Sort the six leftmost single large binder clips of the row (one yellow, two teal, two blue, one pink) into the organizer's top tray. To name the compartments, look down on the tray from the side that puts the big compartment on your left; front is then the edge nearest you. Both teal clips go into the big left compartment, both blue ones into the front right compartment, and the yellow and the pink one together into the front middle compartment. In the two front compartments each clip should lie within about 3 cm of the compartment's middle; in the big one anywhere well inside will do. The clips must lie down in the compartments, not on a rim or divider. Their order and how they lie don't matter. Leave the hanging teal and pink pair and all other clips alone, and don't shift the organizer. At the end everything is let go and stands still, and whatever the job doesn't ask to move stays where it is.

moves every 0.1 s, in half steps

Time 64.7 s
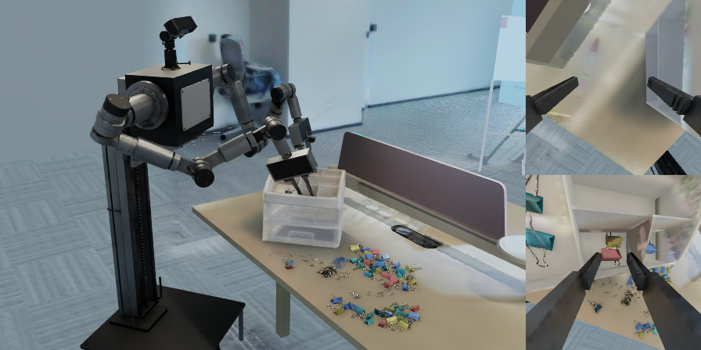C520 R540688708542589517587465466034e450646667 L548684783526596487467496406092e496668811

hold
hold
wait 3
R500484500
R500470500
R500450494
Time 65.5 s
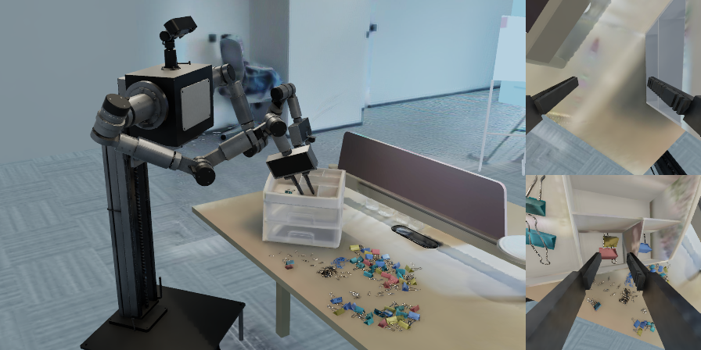C520 R541683707543589517587465466034e451645666 L548684783526596487467496406092e496668811

R500432487
R501450451
R501472416500502500500
R501486387505512502500
R502494372509520501500
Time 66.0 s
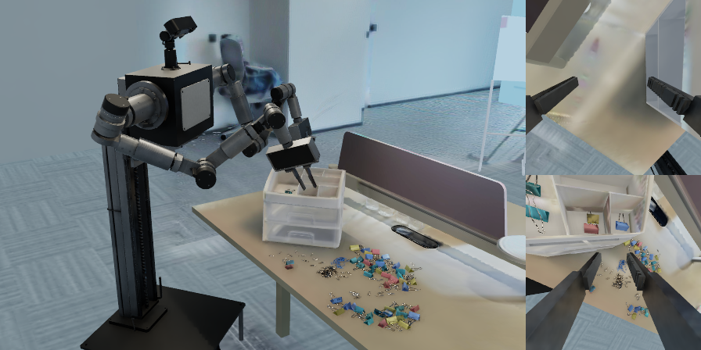C520 R541673688543588518585466461034e454645657 L548684783526596487467496406092e496668811

R501506363513528502500
R500512366516532503500
R500524366518538502496
R499534368520542503500
R499548370522544503500
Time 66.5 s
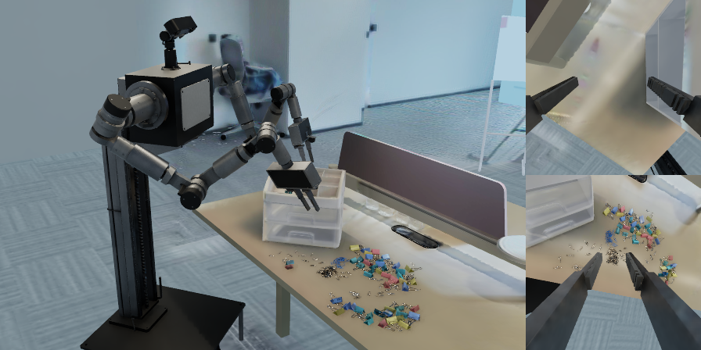C520 R541679652547586517567477429032e449654642 L548684783526596487467496406092e496668811

R500556377522544503500
R499564381522542503500
R500568383520542501500
R501574387518536502500
R502578389516530503500
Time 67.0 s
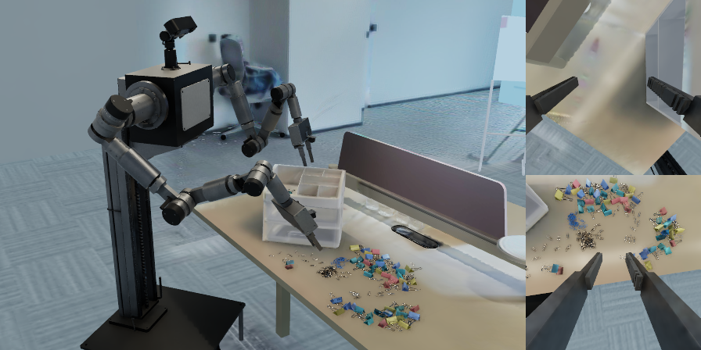C520 R542696621552584515536494407031e442660632 L548684783526596487467496406092e496668811

R507576402511524502500
R511576415507516502500
R524574455504508501500
R536572489
R531550504
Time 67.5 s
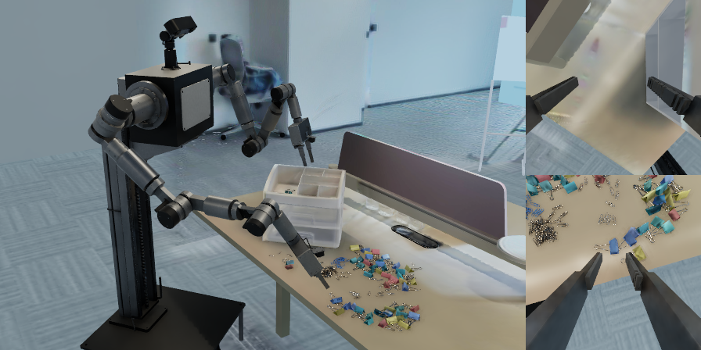C520 R547717607552584514526500403031e442659625 L548684783526596487467496406092e496668811

R521534505
R511516502
R502504499
hold
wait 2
R508512504
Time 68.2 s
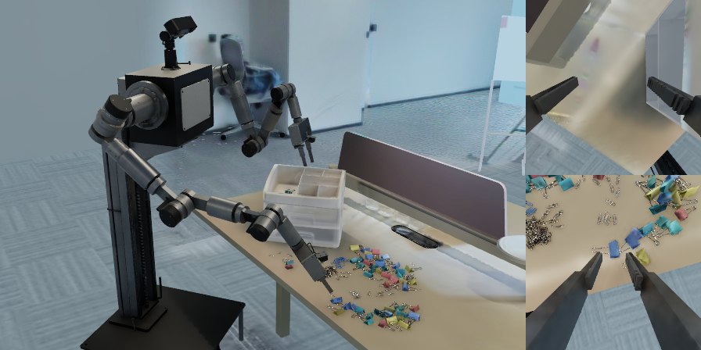C520 R550720607552584514526500403031e444657624 L548684783526596487467496406092e496668811

R515522505
R524536508
R533548509499502498500
R525536506
R514522503
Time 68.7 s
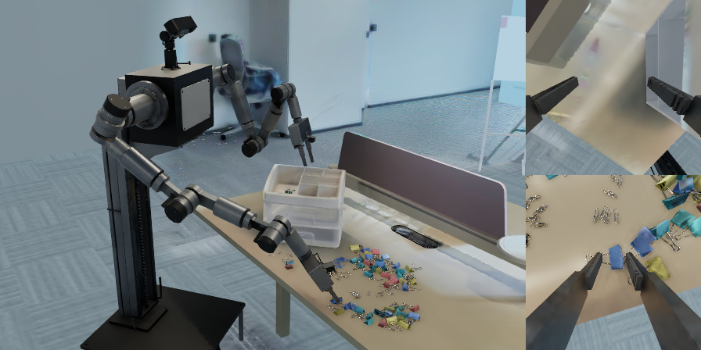C520 R556730610553584513525500403031e448652622 L548684783526596487467496406092e496668811

R508508499500500500468
R504502499500500500468
R502500499500500500479
R500500500500500500489
R497502499500500500491
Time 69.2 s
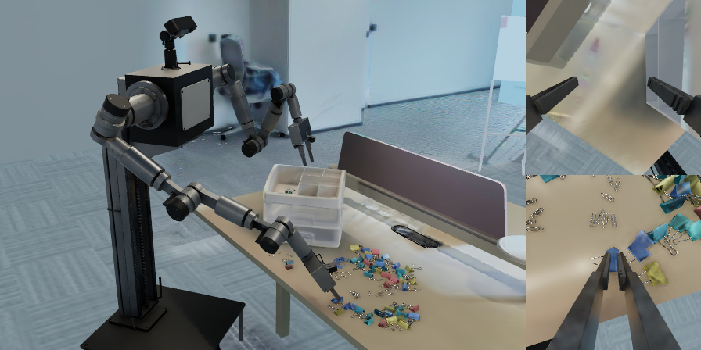C520 R557730609554583513525499403009e449651621 L548684783526596487467496406092e496668811

R498502501500500500491
R500500500500498500492
hold
hold
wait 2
R488502509
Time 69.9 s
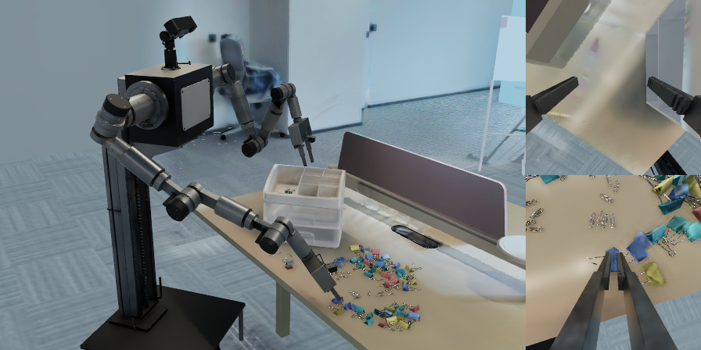C520 R557730609554583513525499403007e449651620 L548684783526596487467496406092e496668811

R478502515498496501493
R467502521498492501494
R462504531501492502500
R459504532501492502500
R457504533500492500500
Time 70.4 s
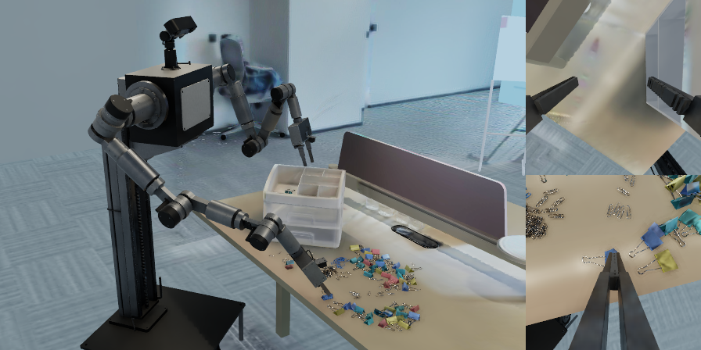C520 R549728614554583515530498405000e441660627 L548684783526596487467496406092e496668811

R457506533501492502500
R457508533501492502500
R461508527501492502500
R466506523501494502500
R477506513501496502528
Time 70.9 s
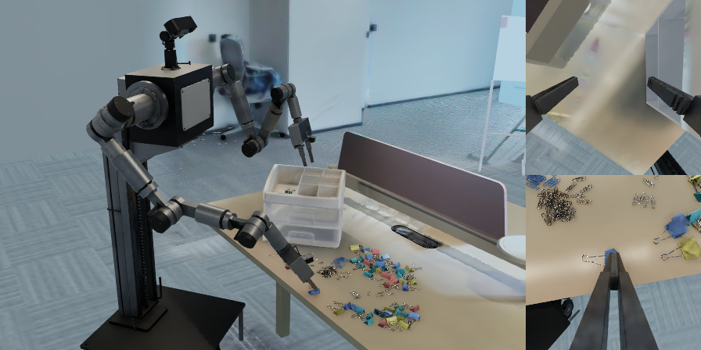C520 R540728620553582518536498407003e433667633 L548684783526596487467496406092e496668811

R489504506501498502528
R489492500501500502520
R482482498501500502507
R483476500501524502505
R487470500501548504500
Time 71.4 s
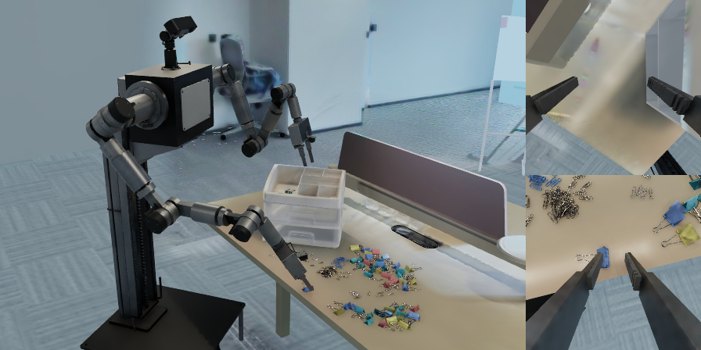C520 R536725621553584513524500403030e431668637 L548684783526596487467496406092e496668811

R492474503501558504508
R496482506501564504506
R500484511501568504508
R500486511501570504506
R500484513501572504500
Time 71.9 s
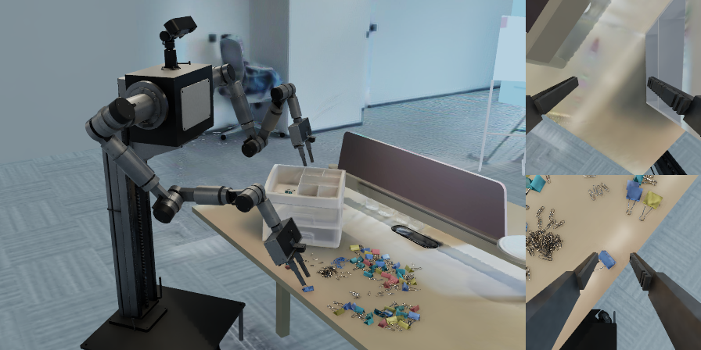C520 R533722622548586484466502406042e430667655 L548684783526596487467496406092e496668811

R503482514499572504500
R502484512500572506500
R505482515502570506500
R505488515501554504500
R509488512499540503500
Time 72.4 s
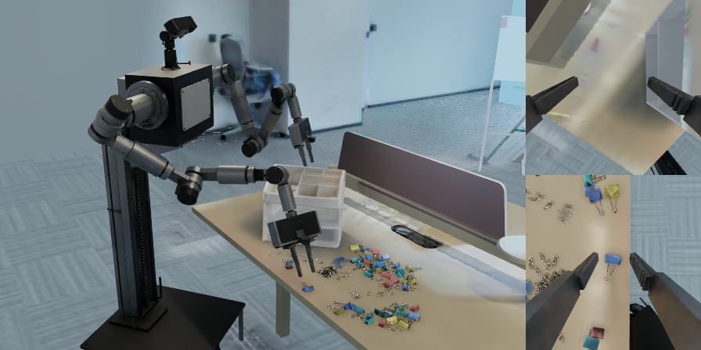C520 R534719626524589460413501450042e445652662 L548684783526596487467496406092e496668811

R508500505499530503500
R508508499501518502500
R506502498500508500500
R503498497
hold
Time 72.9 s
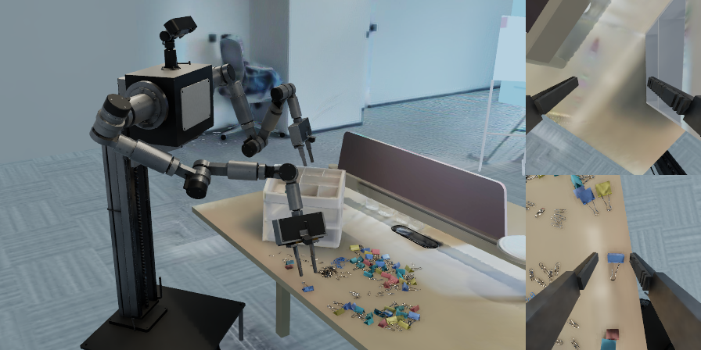C520 R535719626518589458408500461042e452646659 L548684783526596487467496406092e496668811

hold
R498512501507500502500
R496524501512502504500
R499540492515502505500
R505550485514502503500
R505538485507502502500
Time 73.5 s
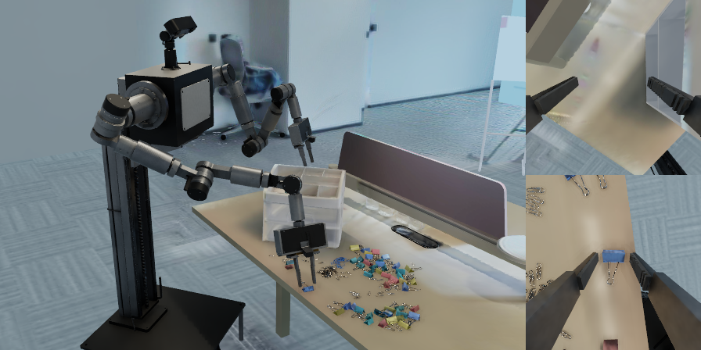C520 R535729625514593466407500462042e455645652 L548684783526596487467496406092e496668811

R503524490
R502510495500500500495
R502504499500498500495
R502500499500500500489
R502500499500500500489
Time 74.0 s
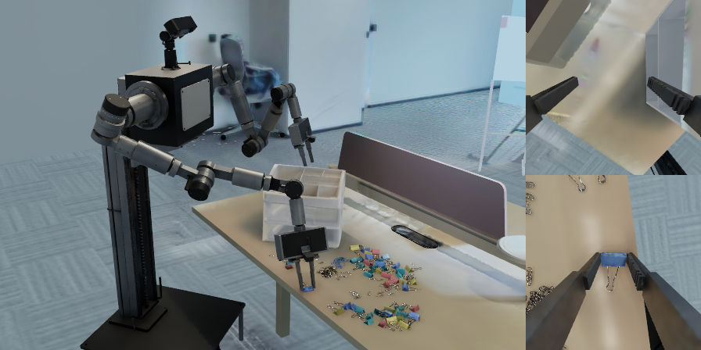C520 R535731624514593467407500462033e456644649 L548684783526596487467496406092e496668811

R502500499500500500489
R500500500500500500489
R500498500500500500489
R500500500500500500495
R500500500500500500495
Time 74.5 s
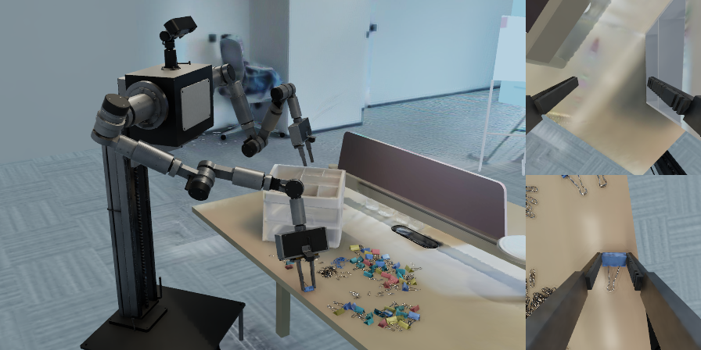C520 R536731624514593467407500462031e456644649 L548684783526596487467496406092e496668811

R500500500500500500495
R501484502500500500506
R501468502
R504442518499494498500
R509418531499488496500
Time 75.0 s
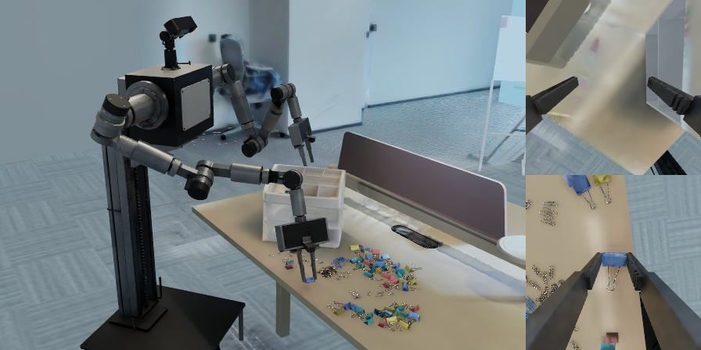C520 R536721625516593466409501460031e454645654 L548684783526596487467496406092e496668811

R515406554497466492500
R521398569494446489500
R521412569495440487500
R518430568495438487500
R515444565493438488500
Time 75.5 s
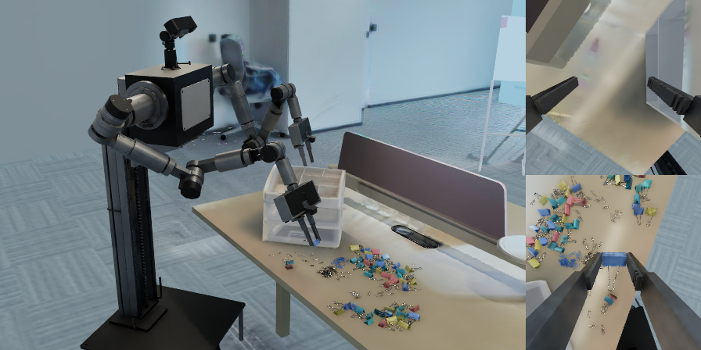C520 R541699640538589474437505422031e445650668 L548684783526596487467496406092e496668811

R518446560493436488500e473530495
R515454558495436487500e482532479
R515456554495436487500
R514460557493438488500
R517458558493438488500
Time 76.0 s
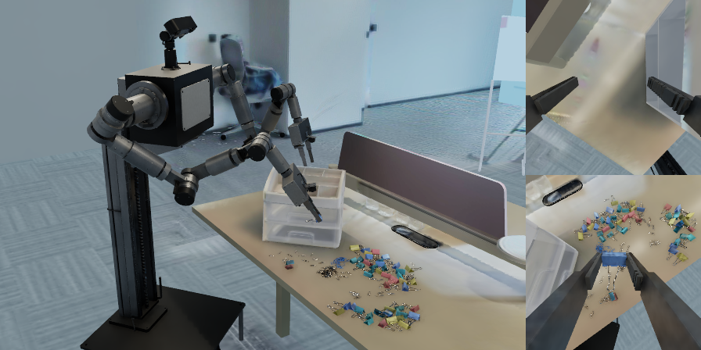C520 R546685659558581503502502400031e441655665 L548684783526596487467496406092e496668811

R518460560495436487500
R518462560495436487500e520500456
R517464564493436488500e528492456
R520464565493436486500
R520464573495436487500
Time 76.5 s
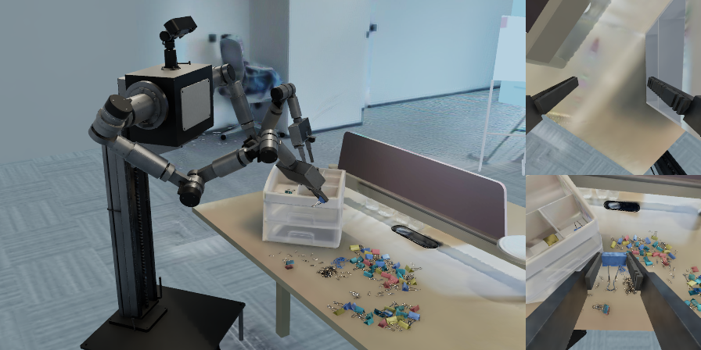C520 R551675678556575534560492420031e448652656 L548684783526596487467496406092e496668811

R523466579495436487500
R527468597493438488500
R529474615494440489500
R530486604497460491500
R527502592498480494500
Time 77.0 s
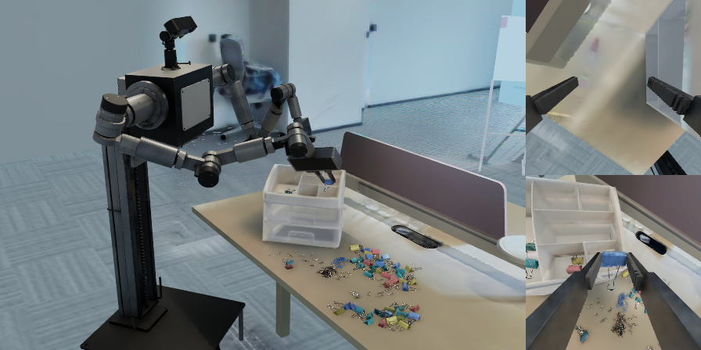C520 R558671703541573554589481458031e460637653 L548684783526596487467496406092e496668811

R514518557499492498500
R504526524
R505514507
hold
hold
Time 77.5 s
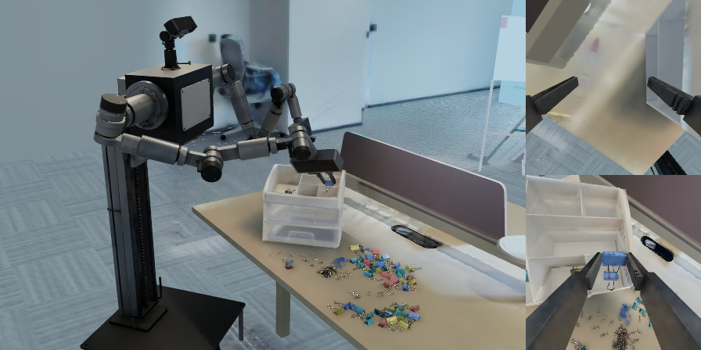C520 R560674709540573555590481460031e461634655 L548684783526596487467496406092e496668811

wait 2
R497514499
R497526499
R499546498
R500562500
R498554501
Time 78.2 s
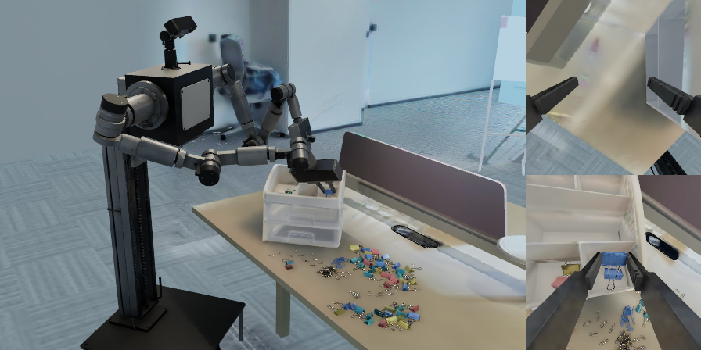C520 R560683709540573555590481460031e460637655 L548684783526596487467496406092e496668811

R500534500
R500518500500500500514
R500506500
R500500500500500500496
R500500500500500500493
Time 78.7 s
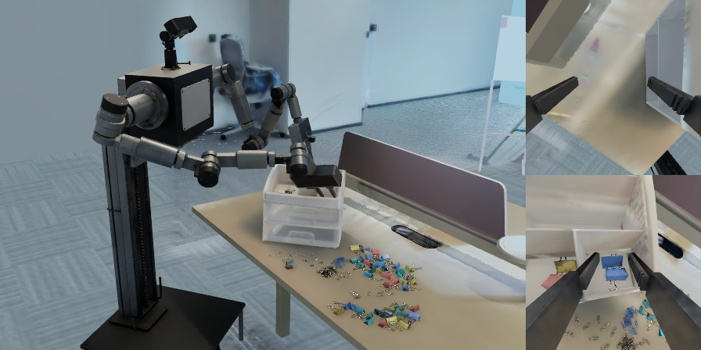C520 R560688709540573555590481460039e459638655 L548684783526596487467496406092e496668811

hold
hold
hold
R500482500
R500466500
R497444499
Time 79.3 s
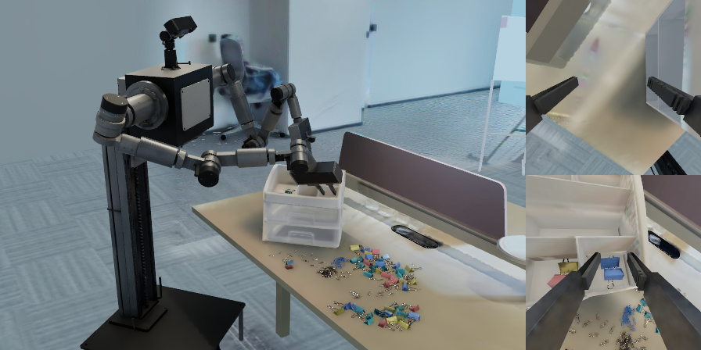C520 R560683708540573555589481460036e459637655 L548684783526596487467496406092e496668811

R493424498
R466424489499514509505
R440432481499530520505
R429442479497540527523
R426448478496546531521
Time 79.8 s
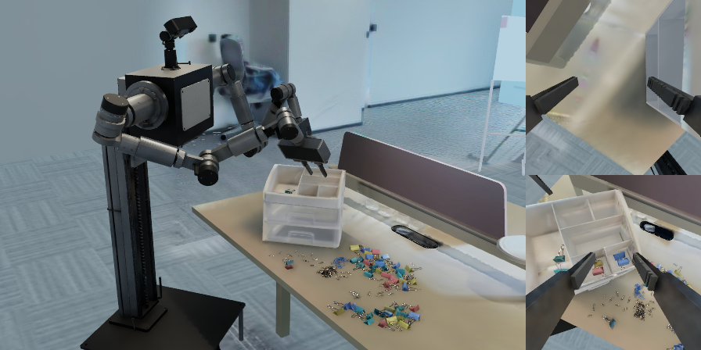C520 R549665705541579546581492442050e457639660 L548684783526596487467496406092e496668811

R443462485499530520514
R464474490498512507500
R485488495
hold
hold
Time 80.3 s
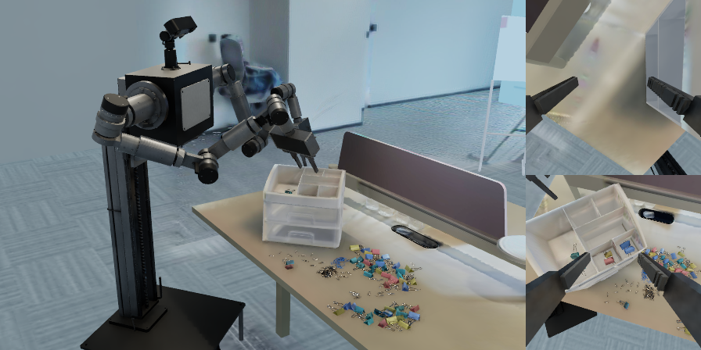C520 R540659702539583540572499431064e456638664 L548684783526596487467496406092e496668811

hold
hold
hold
hold
hold
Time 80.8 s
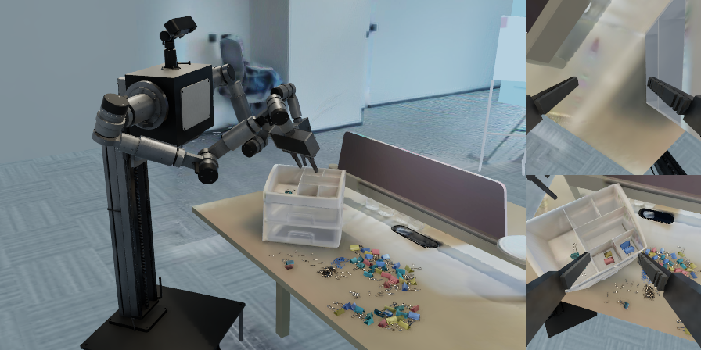C520 R540659702539583540572499431064e456638664 L548684783526596487467496406092e496668811

hold
hold
hold
hold
hold
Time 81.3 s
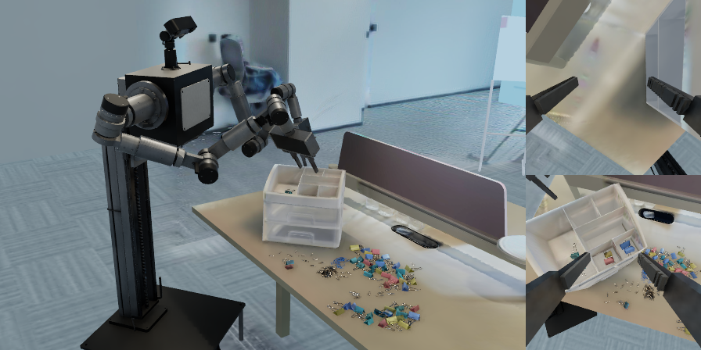C520 R540659702539583540572499431064e456638664 L548684783526596487467496406092e496668811

done
